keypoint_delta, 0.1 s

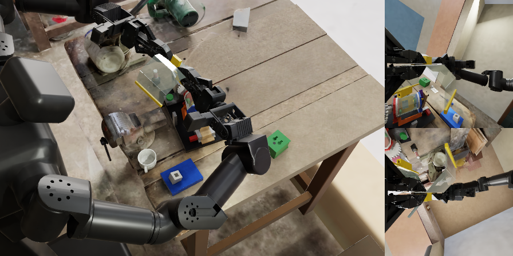R -25 912 799, -58 -5 81, 35 -92 20, 4. L -70 905 845, 79 18 -58, -35 91 -20, 4. Camera 1211, 0 84 55, 100 0 0

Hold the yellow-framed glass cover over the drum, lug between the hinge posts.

R501501500501496500498504498 L499499500496513499505490503
